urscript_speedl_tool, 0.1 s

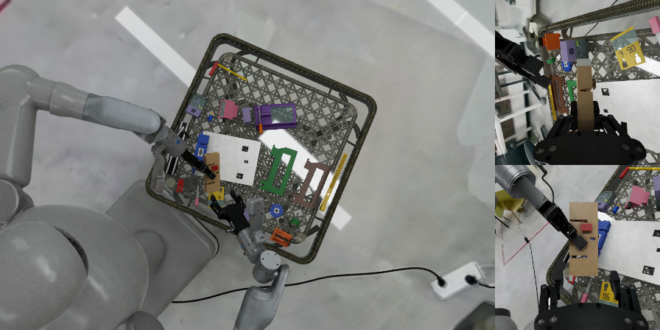R -72 1299 32, -48 44 76, 83 50 23, 60. L -119 1319 104, 58 67 -47, -57 74 35, 18. Camera 1491, 0 99 10, 100 0 0

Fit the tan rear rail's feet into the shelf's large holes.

speedl(in_tool([0.008, -0.001, 0.028, 0.00, 0.00, 0.00]), a=5) # right
rq_move(33) # right
speedl(in_tool([0.000, 0.000, 0.000, 0.00, 0.00, 0.00]), a=5) # left
rq_move(255) # left
